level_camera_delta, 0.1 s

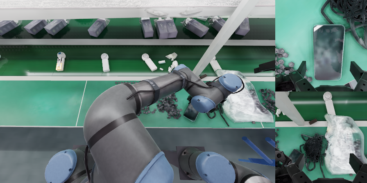R 562 429 305, 0 94 34, 100 0 -1, 88. L 358 700 229, 0 100 0, 82 0 -57, 88. Camera 761, -1 90 44, 100 1 0

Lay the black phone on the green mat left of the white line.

R500500500500500500500 L505504499500501500500
